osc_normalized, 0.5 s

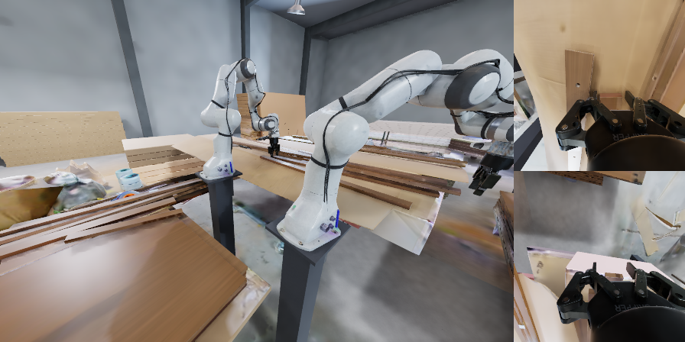R 645 -707 405, -1 10 -100, -99 -15 0, 71. L 492 348 350, 1 -9 -100, 99 14 0, 66. Camera -492 -571 737, 61 71 -36, 76 -65 1

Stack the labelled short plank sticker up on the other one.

[0.000, 0.000, 0.000, 0.000, 0.000, 0.000, -0.63, 0.003, -0.001, -0.005, 0.000, 0.000, 0.000, 0.42]
